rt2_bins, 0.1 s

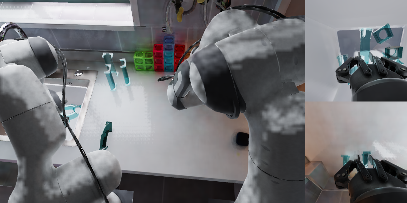R 497 -80 229, 22 -1 -98, -2 100 -1, 39. L 391 569 33, -6 1 -100, 9 100 0, 37. Camera -106 -12 1117, 53 11 -84, 10 -99 -6

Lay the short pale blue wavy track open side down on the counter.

0 122 134 138 135 134 128 136 132 127 143 129 127 134 255
